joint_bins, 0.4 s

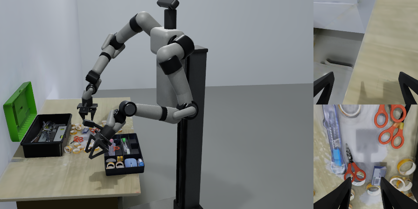R joints -41 50 -70 -102 14 57 -30, 418 -219 91, 3 -1 -100, 92 -40 3, 39. L joints 21 20 5 -132 3 59 -2, 512 271 151, 74 10 -66, -2 -98 -18, 89. Torso joints 702. Base. Camera 750 1572 836, -36 -87 -34, -92 38 0

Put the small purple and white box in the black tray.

130 131 139 147 129 119 120 112 128 128 128 128 128 128 128 252 128 128 128 128
